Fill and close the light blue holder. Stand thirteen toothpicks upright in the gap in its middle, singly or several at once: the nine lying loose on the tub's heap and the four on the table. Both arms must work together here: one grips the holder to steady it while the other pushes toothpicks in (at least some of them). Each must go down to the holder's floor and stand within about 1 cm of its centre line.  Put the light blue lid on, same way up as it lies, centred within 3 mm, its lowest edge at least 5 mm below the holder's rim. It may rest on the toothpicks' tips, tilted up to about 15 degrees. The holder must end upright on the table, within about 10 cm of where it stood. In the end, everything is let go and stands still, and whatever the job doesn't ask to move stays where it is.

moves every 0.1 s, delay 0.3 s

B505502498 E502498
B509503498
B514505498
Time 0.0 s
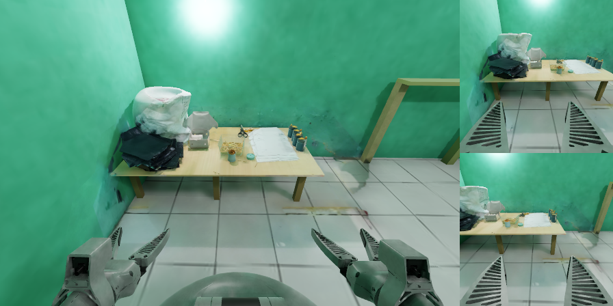C533 R572611323502538593600498499119e553562163 L445612323498539592600501502119e441559162 E500533

B517506498
B519508498
B520508497
B520509497
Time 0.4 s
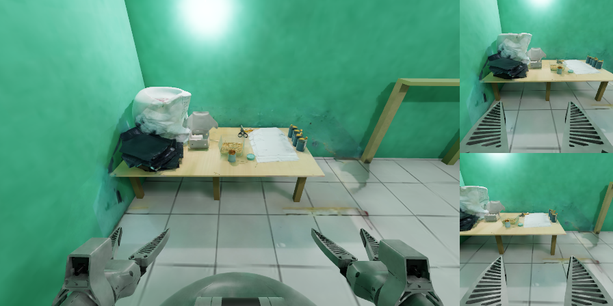C533 R572611323502538593600498499119e553562163 L445612323498539592600501502119e441559162 E500533

B520509497
B520509497
B520509497
B520509497
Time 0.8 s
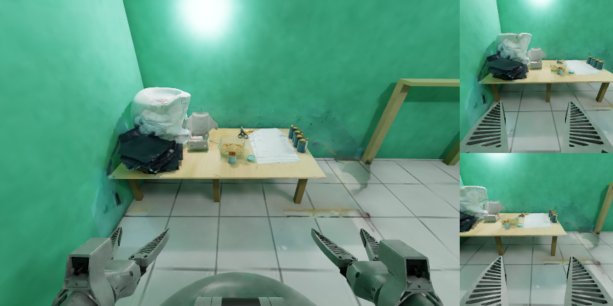C533 R569613329502538592600498498119e549564168 L442614328499539592600501501119e437561168 E500533

B521509497
B521509497
B521508497
B520508497
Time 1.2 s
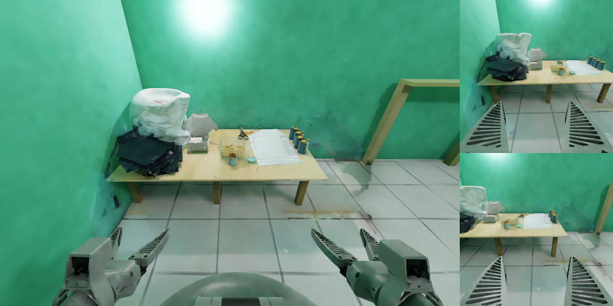C533 R572611326500538593600498500119e554562165 L444612323497539592600501503119e443559162 E500533

B520508497
B520509497
B520509497
B520509497
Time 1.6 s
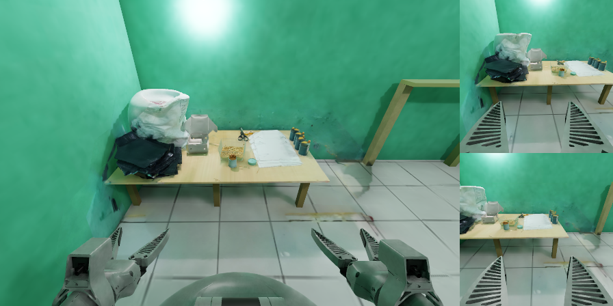C533 R569611329501538593600498499119e550561168 L441612327498539592600501502119e438559167 E500533

B520509497
B520509497
B520509497
B520509497
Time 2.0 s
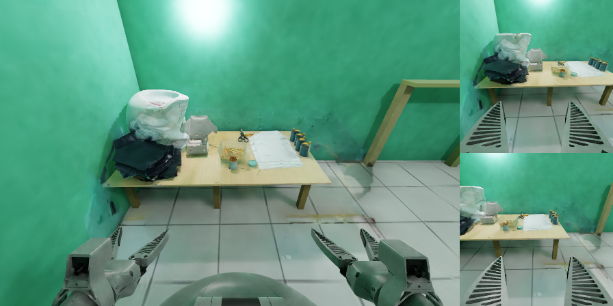C533 R568610329501538593600498499119e548560169 L440611328498539592600501502119e437558167 E500533

B520509497
B520508497
B520508497
B520508497
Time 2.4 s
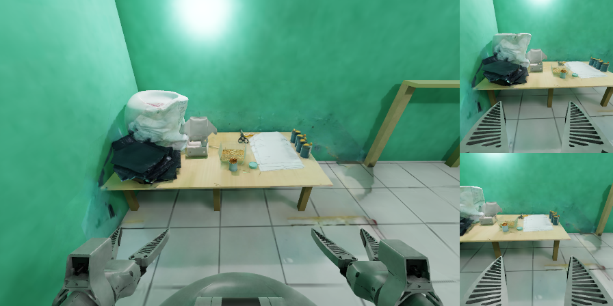C533 R570616327501538593600498500119e551566166 L442617325497539592600501502119e440563164 E500533

B520509497
B520509497
B520509497
B520509497
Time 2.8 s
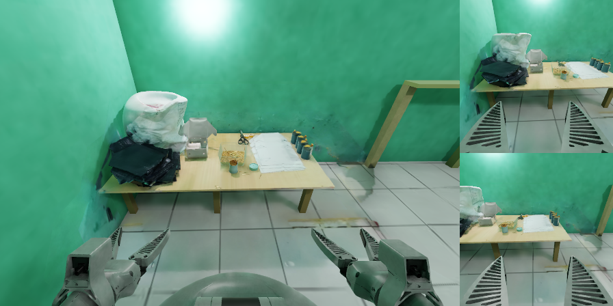C532 R572612327501538593600498500119e553563167 L444613326497539592600501502119e442560165 E500533

B520509497
B520509497
B520509497
B520509497
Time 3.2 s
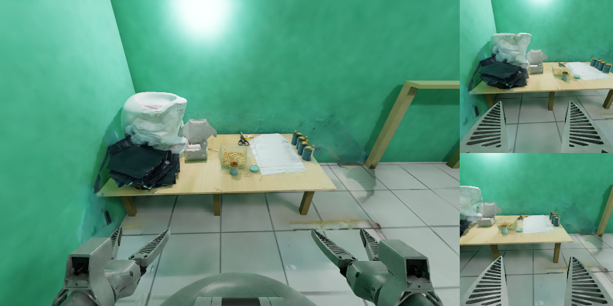C533 R571618327501538593600498499119e551568167 L443619326498539592600501502119e440565166 E500533

B520508497
B520508496
B520508497
B520509497
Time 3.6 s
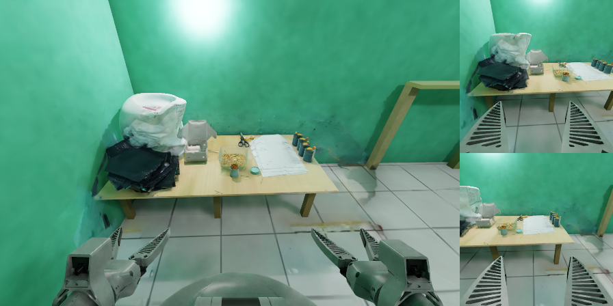C533 R571613329501538593600498499119e551564168 L443614328498539592600501502119e440561167 E500533

B521509497
B521509497
B521509497
B520509497
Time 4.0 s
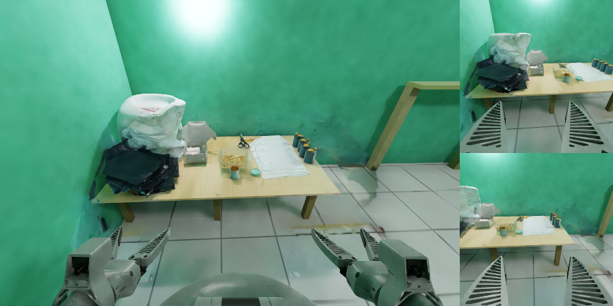C533 R571611329502538593600498499119e551562168 L443612328498539592600501501119e439559167 E500533

B520509497
B520509497
B520509497
B520509497
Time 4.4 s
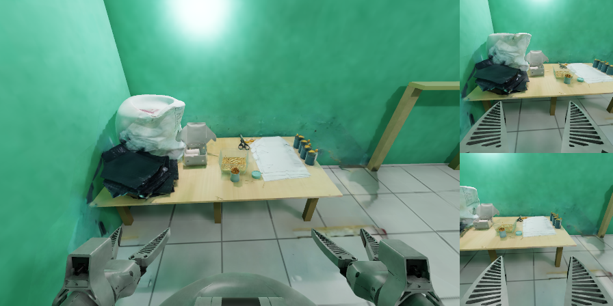C533 R571612327501538593600498499119e552563167 L444613326498539592600501502119e440560166 E500533

B520509497
B520508497
B520508497
B520508497
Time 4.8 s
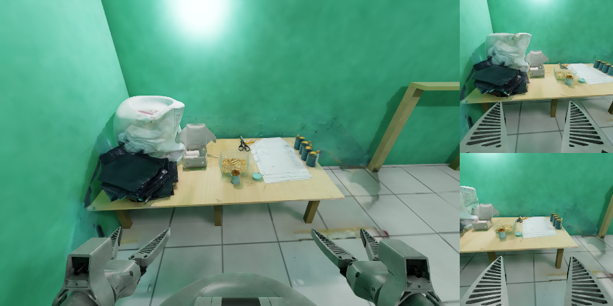C534 R569609328502538593600498499119e549559167 L441610327498539592600501502119e438556166 E500533

B520509497
B520509497
B520509497
B520509497
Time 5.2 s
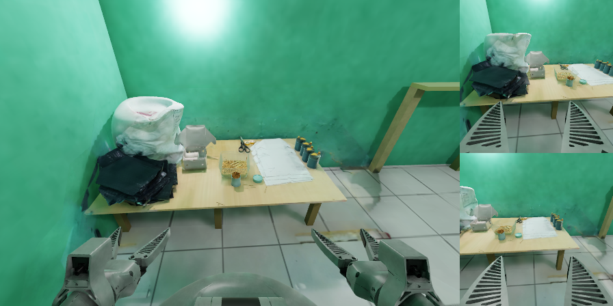C533 R568610325502538592600498498119e548560164 L440611324498539592600501501119e436557163 E500533

B520509496
B520509497
B520509497
B520509497
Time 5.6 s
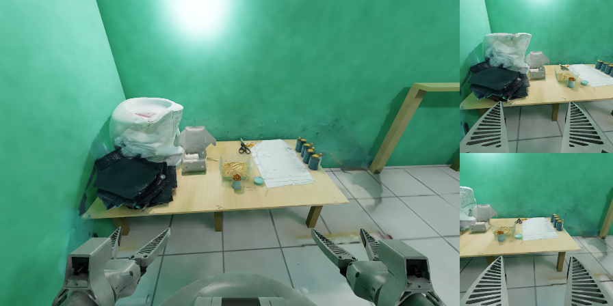C532 R570611326502538593600498499119e550561165 L442612325498539592600501502119e439558164 E500533

B520509497
B520509497
B520509497
B520508497
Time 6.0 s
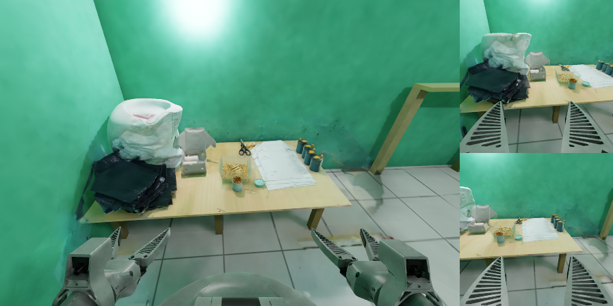C533 R571610328502538593600498499119e551561167 L443611327498539592600501502119e440558166 E500533

B520508496
B520508497
B520509497
B520509497
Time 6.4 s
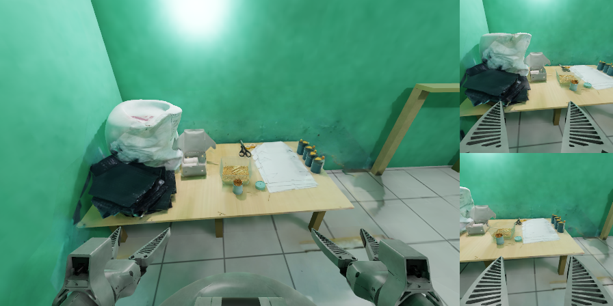C533 R570611325502538593600498499119e551562165 L443612324498539592600501501119e439559164 E500533

B520509497
B520509497
B520509497
B520509497
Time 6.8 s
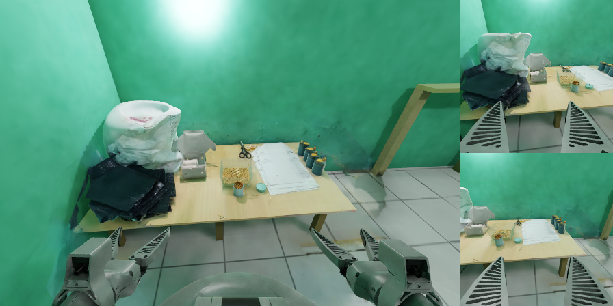C533 R571613324502538592600498498119e551563164 L443614324498539592600501501119e439560163 E500533

B520509497
B520509497
B520509497
B520509497
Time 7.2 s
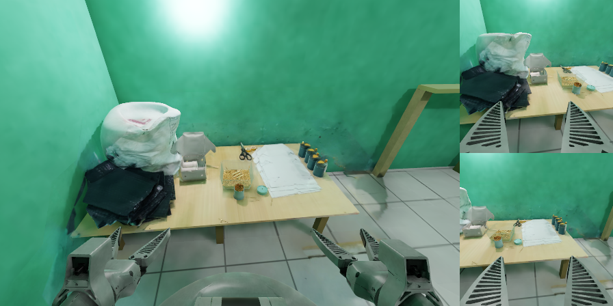C532 R572614327501538593600498500119e553564166 L444615325498539592600501502119e442561165 E500533

B520509497
B520509497
B520508497
B520508497
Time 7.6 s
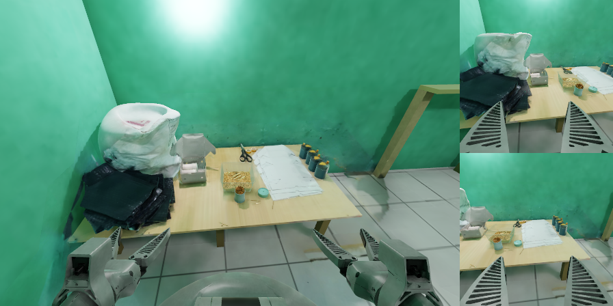C533 R570613327502538592600498498119e549563166 L442614327499539592600501501119e438561166 E500533

B520508497
B520509497
B520509497
B520509497
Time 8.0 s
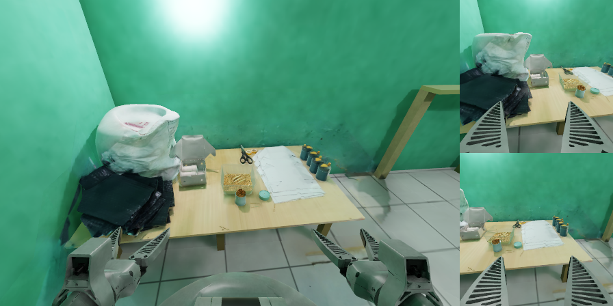C533 R571611329501538593600498499119e551562168 L443612327498539592600501502119e440559167 E500533

B520509497
B520509497
B520509497
B520509497
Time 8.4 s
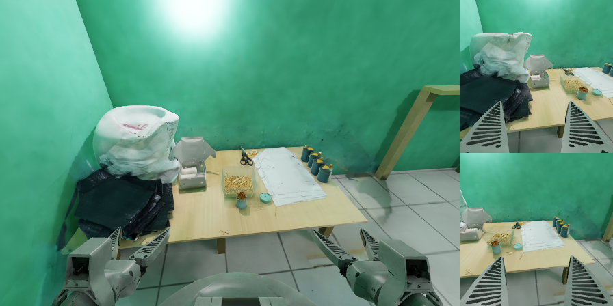C533 R571612326501538593600498500119e553562165 L444613324497539592600501502119e441560164 E500533

B520509497
B520509497
B520509497
B520509497
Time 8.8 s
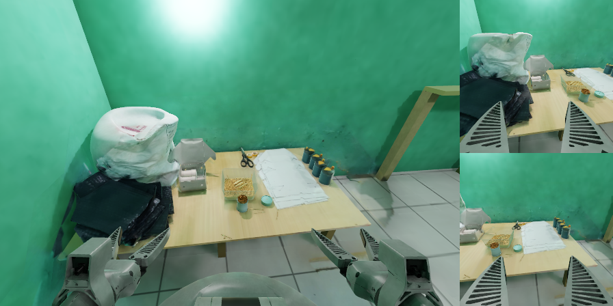C533 R570613330501538593600498499119e551564169 L443615328498539592600501502119e440561167 E500533

B520509497
B520508497
B520508497
B520508497
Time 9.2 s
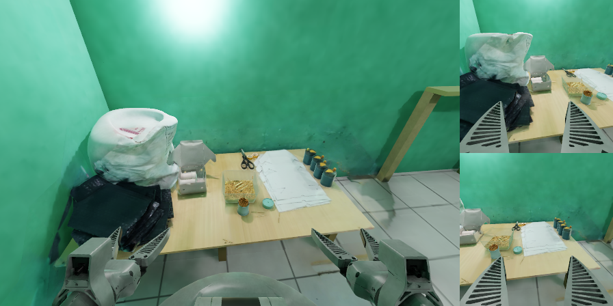C533 R571615327502538593600498499119e551565166 L444616326498539592600501501119e440562166 E500533

B520509497
B520509496
B520509496
B520509497
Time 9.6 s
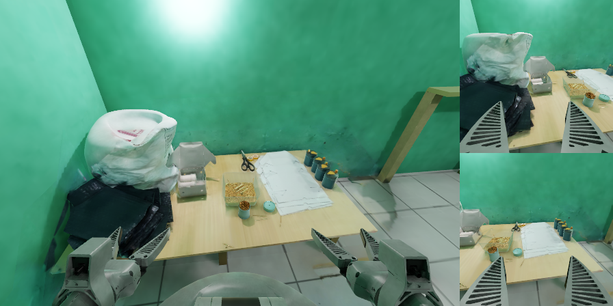C533 R571611327502538593600498499119e551562167 L444613326498539592600501501119e440559166 E500533

B515507498
B510506499
B506504499
hold
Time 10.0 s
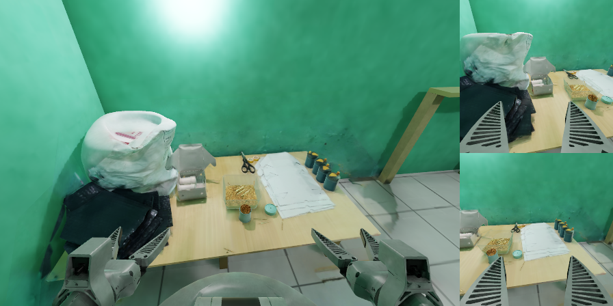C533 R574613330501538593600498499119e555564170 L446614329498539592600501502119e443561168 E500533

hold
hold
hold
R494503501500500500460
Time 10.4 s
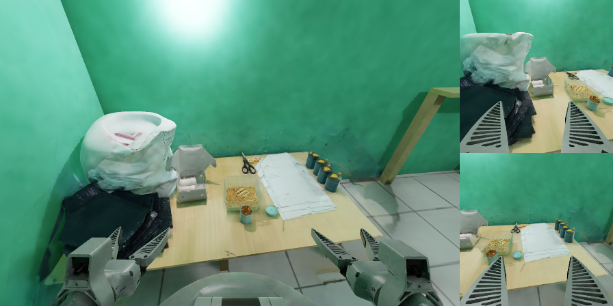C532 R570610329500538593600498500119e553561168 L442611326497539592600501503119e441558165 E500533

R489507502500500500460
R478514505500500500460
R469518508500500500460
R459523510499497499460
R453527512498495498484
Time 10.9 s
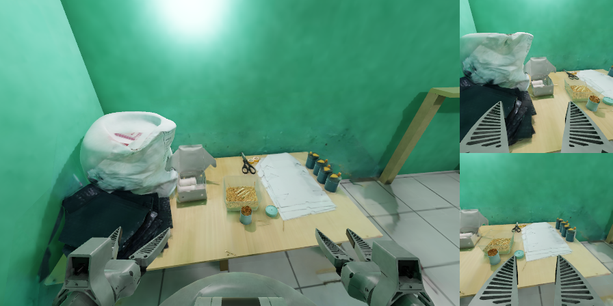C532 R567613329500538592600499500070e553561169 L442611326497539592600501503119e441558165 E500533

R451530512494489496500
R451530512492484495500
R449529513489476493500
R450529513487470492500
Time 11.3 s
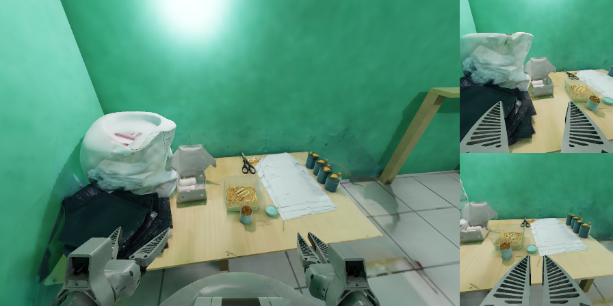C532 R549623333496542591600497506023e554568173 L442611326497539592600501503119e441558165 E500533

R455526515488467492500
R458526517490466492500
R462528517492464494500
R466529516493463495500
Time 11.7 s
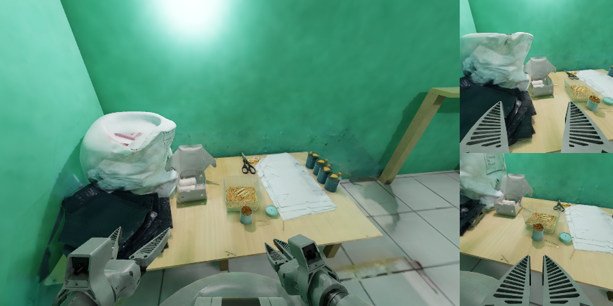C532 R530636334473557578593494537023e563585184 L442611326497539592600501503119e441558165 E500533

R476528516495469496500
R481525516497474497500
R487519513498483499500
R494513513500490500500
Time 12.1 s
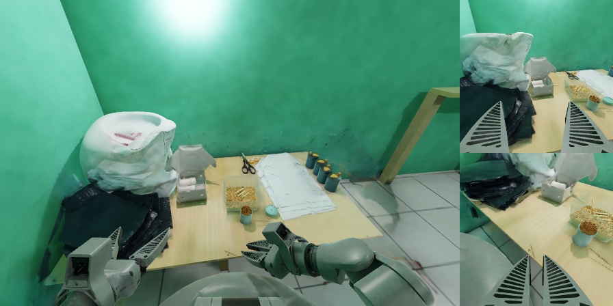C532 R512650336444569546561497579023e586602221 L442611326497539592600501503119e441558165 E500533

R494509506500495500500
R496505502
R498502500
hold
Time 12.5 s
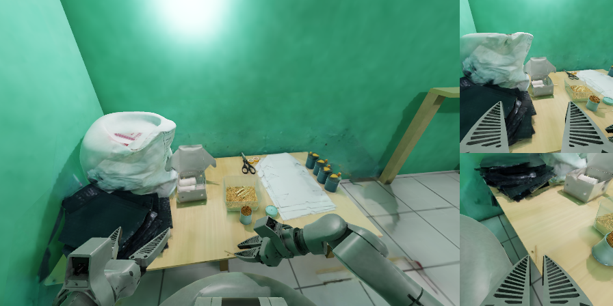C532 R506659340436572526538500593023e593602241 L442611326497539592600501503119e441558165 E500533

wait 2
R493504502500499500493
R488508503500498500493
R490507505
R494506505
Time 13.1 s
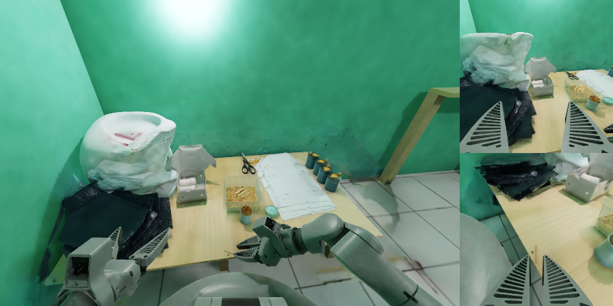C532 R505660340435572525536500593022e592602242 L442611326497539592600501503119e441558165 E500533

R496504503
R498503502
R499502502
R500502501
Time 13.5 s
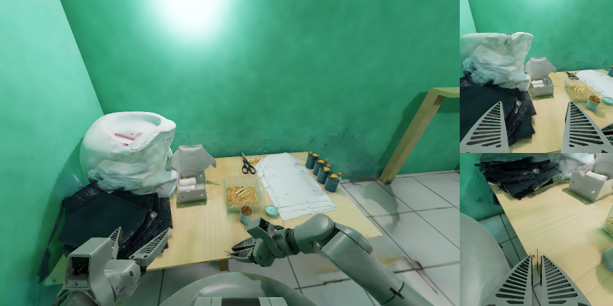C532 R501663341435572524535500594016e590603244 L442611326497539592600501503119e441558165 E500533

R500502501501500500493
R500502500501500500493
hold
hold
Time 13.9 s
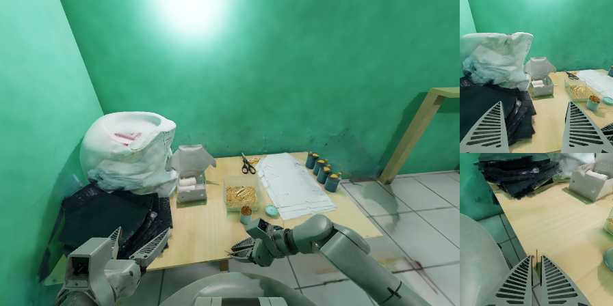C532 R501664341435572525535500594013e590603245 L442611326497539592600501503119e441558165 E500533

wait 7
R500501500
hold
hold
hold
hold
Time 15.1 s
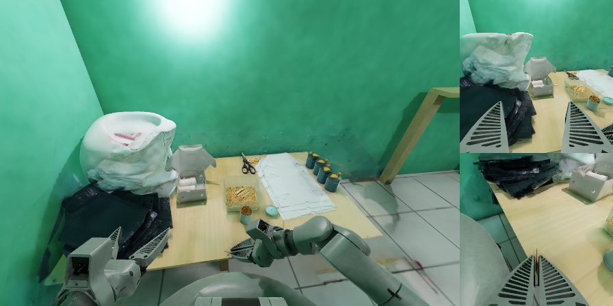C532 R501665341435572525535499594007e590603244 L442611326497539592600501503119e441558165 E500533

hold
R500501500499500500494
R500501500499500500494
hold
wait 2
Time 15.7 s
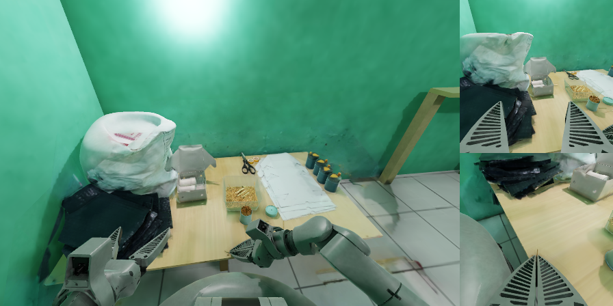C532 R501665341435571524535500594000e589603244 L442611326497539592600501503119e441558165 E500533

R501498501
R501496501
R502491503
R502485506
R503484507
R502485506
R501490503
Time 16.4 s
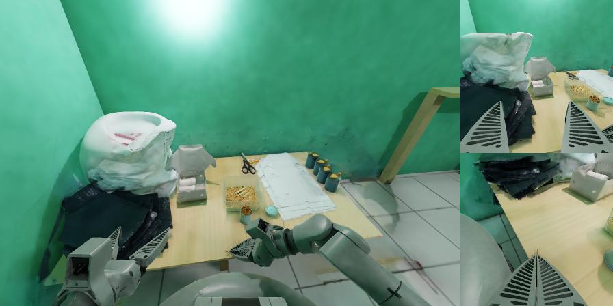C532 R501663341435572524535500594000e590603245 L442611326497539592600501503119e441558165 E500533

R500495502
R500497501
R499497501
R499497501
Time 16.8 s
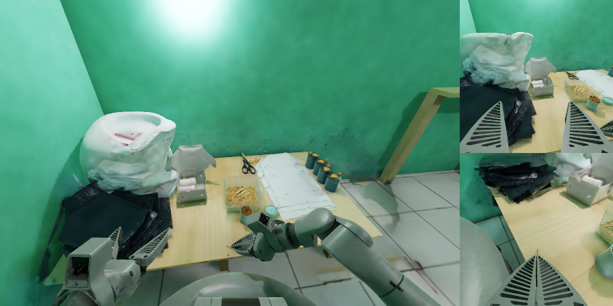C532 R502660343435572525535500594000e590603247 L442611326497539592600501503119e441558165 E500533

R500497500
R500498500
R499498500
R499498500
R500498500
R500498500
R499498500
R499498500
R500495501503498499500
R501492502506496498500
R502487504511492494500
R502484506515488491500
R504479511520485489500
R506477514523483487500
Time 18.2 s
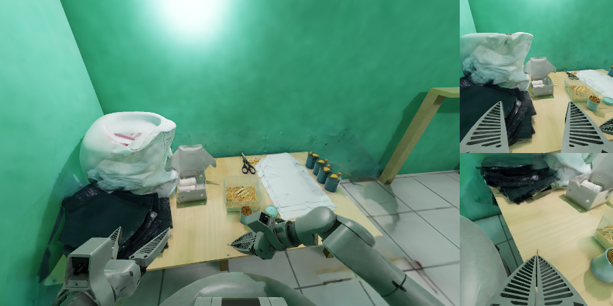C532 R502658344436572526531493595000e592602247 L442611326497539592600501503119e441558165 E500533

R507478515523481485500
R507478516523481485500
R508479518522481484500
R508482518521481483500
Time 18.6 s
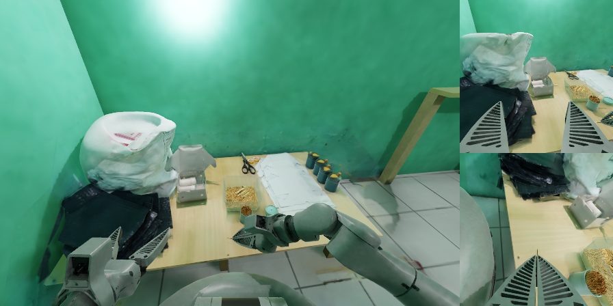C532 R504652347442574534507463593000e601597250 L442611326497539592600501503119e441558165 E500533

R509483521521482483500
R509484521521482483500
R509487520520481482500
R509488520519481481500
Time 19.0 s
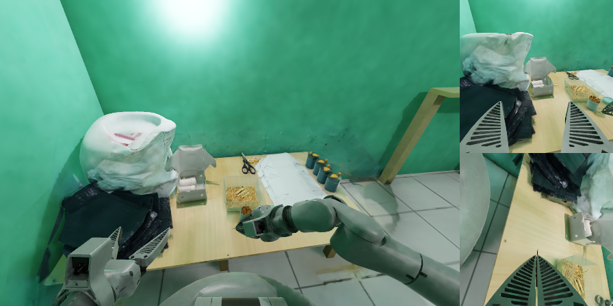C532 R508646354449575542472439574000e608591257 L442611326497539592600501503119e441558165 E500533

R510490521518482480500
R510491521517482480500
R509492521517482480500
R509493521517482479500
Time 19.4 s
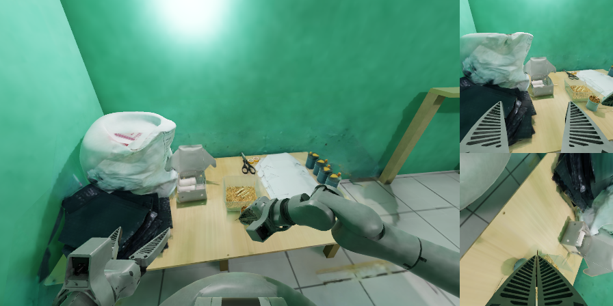C532 R511642362456574551439434543000e612586263 L442611326497539592600501503119e441558165 E500533

R509495518515482478500
R508495518515482478500
R506495517515482477500
R505497515514482477500
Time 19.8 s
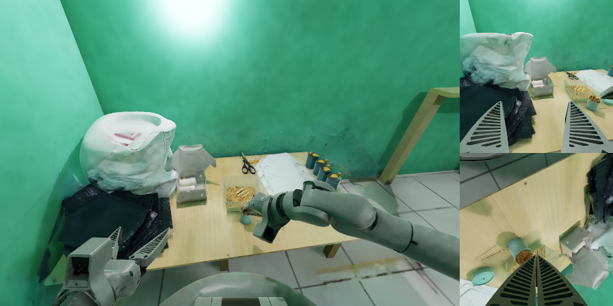C532 R515641369462573557417446513000e613583269 L442611326497539592600501503119e441558165 E500533

R504497513512484480500
R503497511510487482500
R501497507507491487500
R501496506504494492500
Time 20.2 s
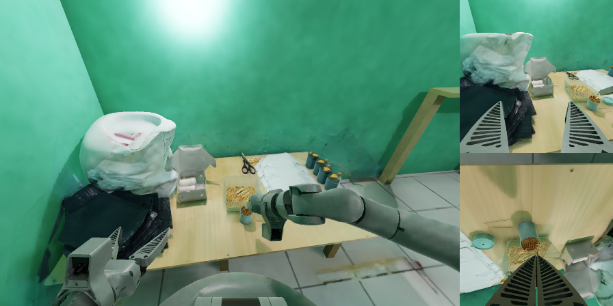C532 R519641375470571564405478480000e611581275 L442611326497539592600501503119e441558165 E500533

R501497504502497496500
R500498503
hold
hold
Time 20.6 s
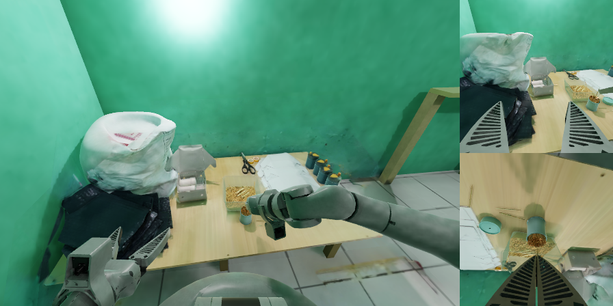C532 R520640378475570567406499466000e609580279 L442611326497539592600501503119e441558165 E500533

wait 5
R500500500
R500502500
R500505501
R500508501
R500511499
R500513499
